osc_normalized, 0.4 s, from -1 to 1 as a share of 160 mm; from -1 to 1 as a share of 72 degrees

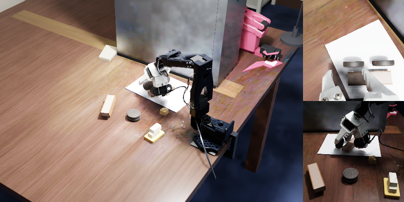R 255 -88 49, 44 -25 -86, -50 -87 0, 48. Camera -382 822 833, 45 -65 -62, -82 -57 0

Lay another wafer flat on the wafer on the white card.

[0.097, 0.253, 0.097, 0.142, -0.002, -0.133, 0.29]
